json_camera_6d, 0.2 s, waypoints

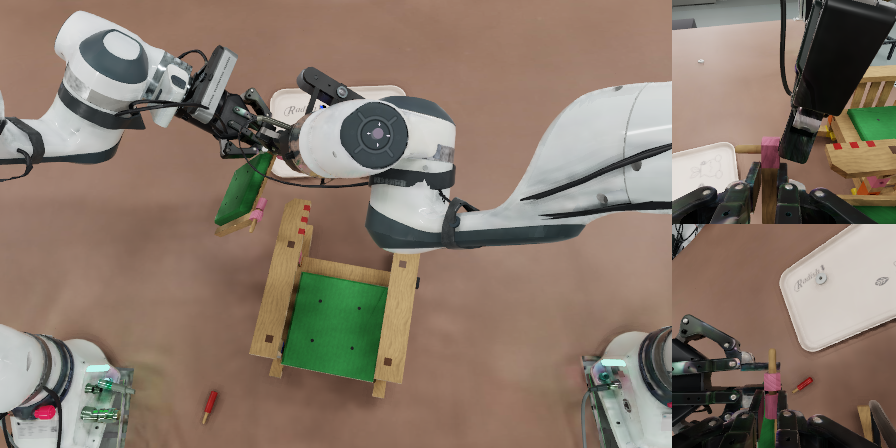R -86 -117 868, -37 -7 93, 84 40 36, 12. L -100 -134 903, 82 41 41, -29 90 -32, 14. Camera 1034, -2 -35 -94
{"right": {"position": [-0.086, -0.117, 0.868], "rotation": [0.400, -0.912, 0.091, 0.839, 0.404, 0.363], "gripper": 0.012}, "left": {"position": [-0.100, -0.134, 0.903], "rotation": [0.502, -0.142, -0.853, -0.288, 0.903, -0.319], "gripper": 0.014}}

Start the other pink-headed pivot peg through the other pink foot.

{"right": {"position": [-0.086, -0.117, 0.868], "rotation": [0.400, -0.912, 0.090, 0.840, 0.404, 0.362], "gripper": 0.003}, "left": {"position": [-0.100, -0.134, 0.903], "rotation": [0.503, -0.140, -0.853, -0.290, 0.902, -0.319], "gripper": 0.000}}
